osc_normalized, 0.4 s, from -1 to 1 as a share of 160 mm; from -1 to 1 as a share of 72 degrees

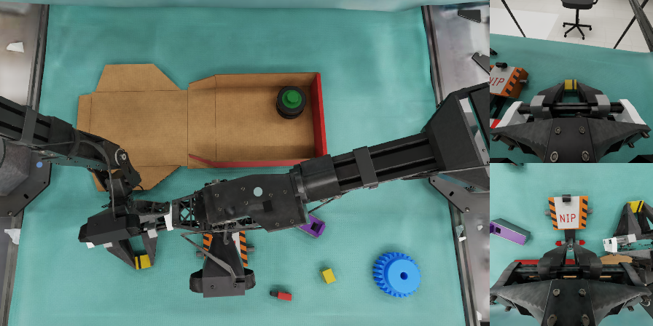R -104 36 69, -2 4 -100, -4 100 4, 12. L -182 190 15, -83 -17 -53, -21 98 1, 26. Camera -140 10 680, 21 -2 -98, -1 -100 2

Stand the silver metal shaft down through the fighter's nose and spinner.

[0.003, -0.004, 0.000, 0.000, 0.000, 0.000, 1.00, 0.000, 0.000, 0.000, 0.000, 0.000, 0.000, 0.58]
